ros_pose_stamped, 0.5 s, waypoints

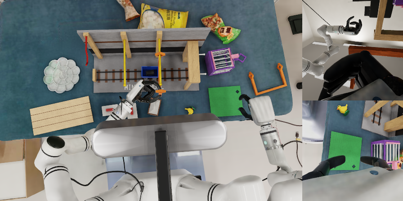R 291 -376 149, 35 39 -85, 91 8 41, 31, tips 1 99 120, -13 127 147, -18 70 92, -34 75 80, -51 77 69. L 360 -53 185, -27 -93 26, 96 -27 2, 9, tips -3 101 111, 16 114 143, 20 69 88, 37 74 78, 53 78 69. Camera 193 3 1127, 15 -1 -99, -10 -100 0
right_pose: {position: {x: 0.2914, y: -0.3759, z: 0.1494}, orientation: {x: 0.621, y: 0.735, z: 0.271, w: 0.008}}
right_gripper: {position: 0.0310}
right_thumb: {thumb_x: 0.0011, thumb_y: 0.0990, thumb_z: 0.1200}
right_index: {index_x: -0.0127, index_y: 0.1270, index_z: 0.1472}
right_middle: {middle_x: -0.0179, middle_y: 0.0696, middle_z: 0.0923}
right_ring: {ring_x: -0.0343, ring_y: 0.0745, ring_z: 0.0804}
right_little: {little_x: -0.0505, little_y: 0.0769, little_z: 0.0691}
left_pose: {position: {x: 0.3595, y: -0.0531, z: 0.1854}, orientation: {x: 0.489, y: 0.359, z: -0.629, w: 0.486}}
left_gripper: {position: 0.0094}
left_thumb: {thumb_x: -0.0030, thumb_y: 0.1010, thumb_z: 0.1112}
left_index: {index_x: 0.0163, index_y: 0.1138, index_z: 0.1430}
left_middle: {middle_x: 0.0205, middle_y: 0.0688, middle_z: 0.0876}
left_ring: {ring_x: 0.0371, ring_y: 0.0738, ring_z: 0.0778}
left_little: {little_x: 0.0532, little_y: 0.0776, little_z: 0.0693}

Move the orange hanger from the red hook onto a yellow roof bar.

right_pose: {position: {x: 0.2914, y: -0.3757, z: 0.1494}, orientation: {x: 0.621, y: 0.736, z: 0.271, w: 0.007}}
right_gripper: {position: 0.0347}
right_thumb: {thumb_x: 0.0011, thumb_y: 0.0990, thumb_z: 0.1199}
right_index: {index_x: -0.0127, index_y: 0.1265, index_z: 0.1471}
left_pose: {position: {x: 0.3831, y: -0.0551, z: 0.1852}, orientation: {x: 0.488, y: 0.361, z: -0.626, w: 0.489}}
left_gripper: {position: 0.0000}
left_thumb: {thumb_x: -0.0029, thumb_y: 0.1009, thumb_z: 0.1116}
